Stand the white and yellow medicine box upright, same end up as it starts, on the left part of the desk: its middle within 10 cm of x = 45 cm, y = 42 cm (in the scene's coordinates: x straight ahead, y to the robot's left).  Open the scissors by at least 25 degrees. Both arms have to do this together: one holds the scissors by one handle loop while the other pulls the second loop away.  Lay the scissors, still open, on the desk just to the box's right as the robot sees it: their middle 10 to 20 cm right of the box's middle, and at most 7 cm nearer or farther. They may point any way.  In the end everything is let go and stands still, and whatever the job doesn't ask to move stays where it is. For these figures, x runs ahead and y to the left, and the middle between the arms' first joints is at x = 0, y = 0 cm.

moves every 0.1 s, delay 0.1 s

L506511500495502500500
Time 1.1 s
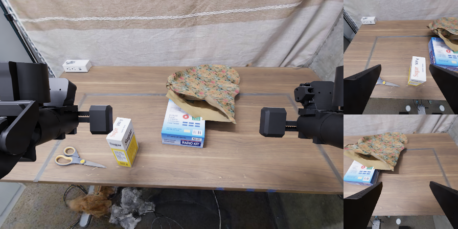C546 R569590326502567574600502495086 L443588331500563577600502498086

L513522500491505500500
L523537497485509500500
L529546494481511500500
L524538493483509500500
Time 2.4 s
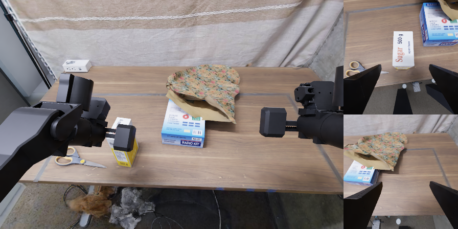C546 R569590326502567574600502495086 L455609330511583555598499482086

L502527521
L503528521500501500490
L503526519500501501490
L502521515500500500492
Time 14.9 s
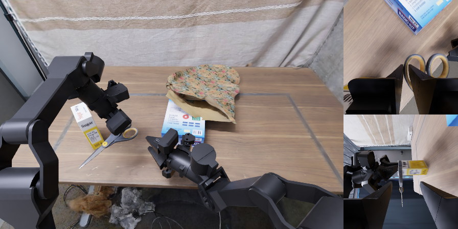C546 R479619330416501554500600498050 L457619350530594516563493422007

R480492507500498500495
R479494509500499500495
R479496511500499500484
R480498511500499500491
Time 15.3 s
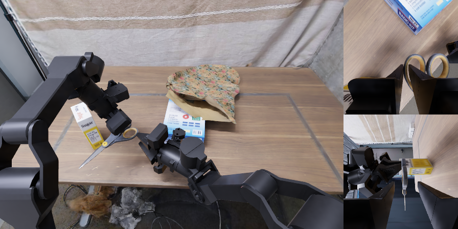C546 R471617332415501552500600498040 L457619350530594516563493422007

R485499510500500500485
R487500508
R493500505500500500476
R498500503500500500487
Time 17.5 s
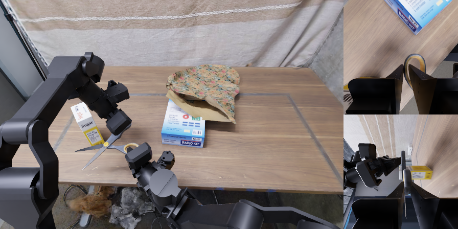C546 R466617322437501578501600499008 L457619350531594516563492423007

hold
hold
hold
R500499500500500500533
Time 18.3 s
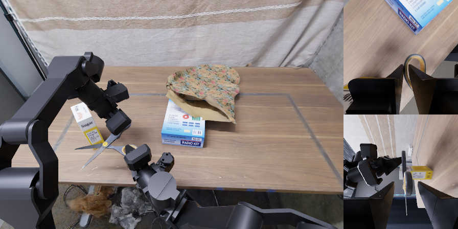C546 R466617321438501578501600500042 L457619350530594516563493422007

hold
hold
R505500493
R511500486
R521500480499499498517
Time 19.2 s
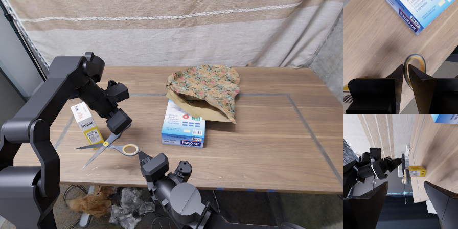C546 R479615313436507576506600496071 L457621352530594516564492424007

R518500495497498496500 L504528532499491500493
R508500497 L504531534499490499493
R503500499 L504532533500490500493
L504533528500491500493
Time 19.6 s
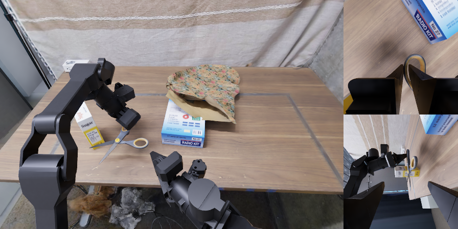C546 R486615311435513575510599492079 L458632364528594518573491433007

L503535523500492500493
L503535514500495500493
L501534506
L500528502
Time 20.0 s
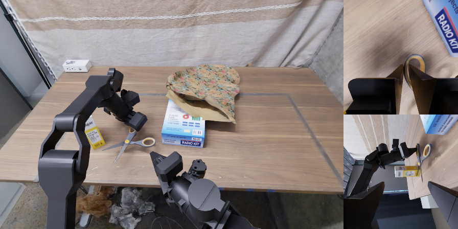C546 R486615311435513574510599492079 L459646371526594521579491440007

L500522501
L500514500
L500511500
L500506500500500500514
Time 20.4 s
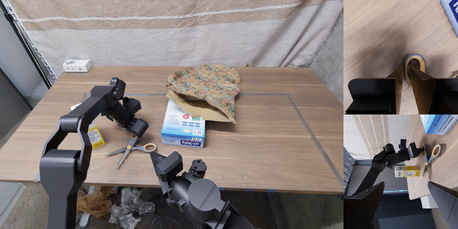C546 R486615311435513574510599492079 L459655371526594521579491440007

L500502500500500500514
L500501500500500500513
L499502500
hold
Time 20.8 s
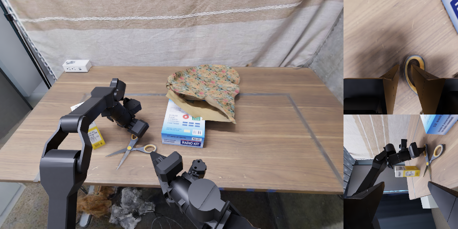C546 R486615311434513574510599492079 L459655371526594521579491440020

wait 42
L497491496
L495479494
L500463490504501501520
L507451488509502502520
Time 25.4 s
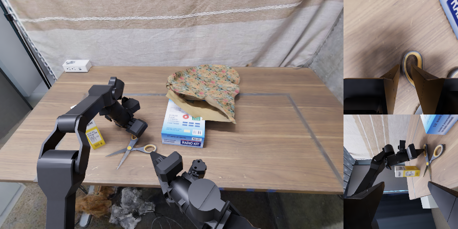C546 R486615311434513574510599492079 L458651369526594520580491440025

L515448482512503503537
L517449478514503503525
L513462481511503502527
L508472486509502501508
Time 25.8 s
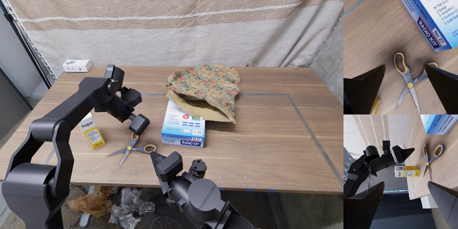C546 R486615311434513574510599492079 L464632362524591534577504436072

L503487493504500501506
L502494498
L501497500
L500497500
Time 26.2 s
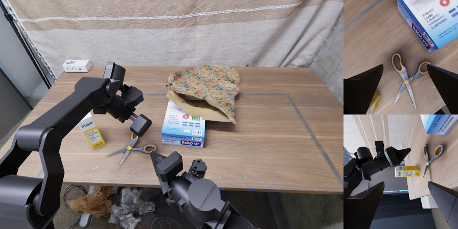C546 R486615311434513574510599492079 L465627359522590538576508436079

L500497500
L500498501
L500498501
hold
hold
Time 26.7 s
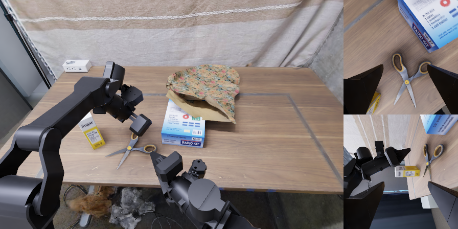C546 R486615311434513574510599492079 L465627360522590538576508436079

hold
hold
hold
hold
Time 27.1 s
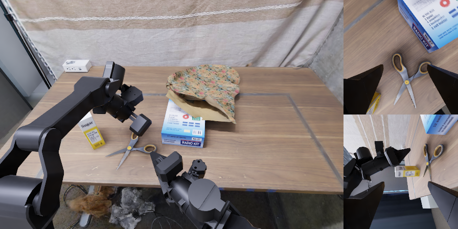C546 R486615311434513574510599492079 L465627360523590538576508436079

hold
hold
hold
hold
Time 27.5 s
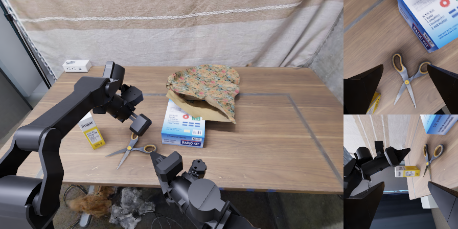C546 R486615311434513574510599492079 L465627360523590538576508436079

hold
hold
hold
hold
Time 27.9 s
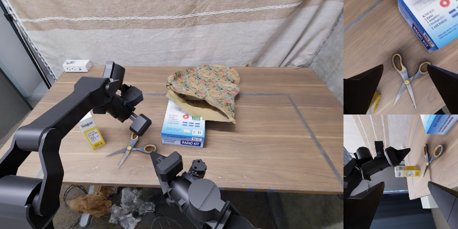C546 R486615311434513574510599492079 L465627360523590538576508436079

done
